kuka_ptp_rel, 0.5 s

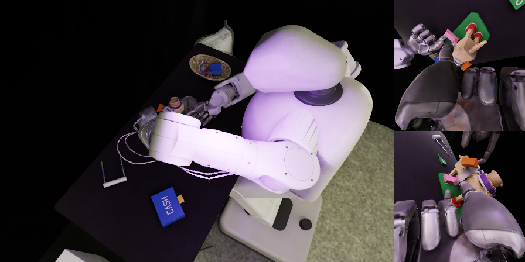R joints 48 -34 16 91 8 -40 -20, 446 19 61, 41 90 -12, 7 11 99, 20, tips -45 -80 198, -43 -106 197, -25 -77 96, -5 -81 91, 14 -87 80. L joints 120 -25 -69 87 -41 -24 7, 519 122 130, -2 -37 -93, 100 -6 0, 80, tips -54 50 200, -54 143 199, -22 72 103, -2 75 100, 16 82 87. Camera 62 534 1045, 27 -43 -86, -85 -53 0

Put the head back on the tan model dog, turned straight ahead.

R: GRIP(22.5)
L: PTP_REL {A1 2.46, A2 4.35, A3 -1.42, A4 1.89, A5 -0.63, A6 1.28, A7 -6.31}
L: GRIP(82.1)
